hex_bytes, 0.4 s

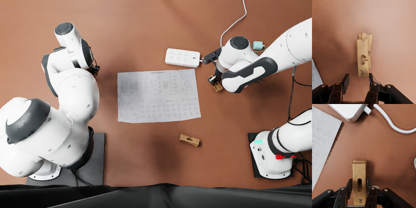R 326 1064 496, 0 100 -1, 85 0 53, 35. L -323 1029 519, 1 100 -1, -96 2 27, 44. Camera 1102, 1 94 33, 100 -1 0

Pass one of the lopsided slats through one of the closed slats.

7FA7FE7FD80A8018037F57FF80480480080080080A
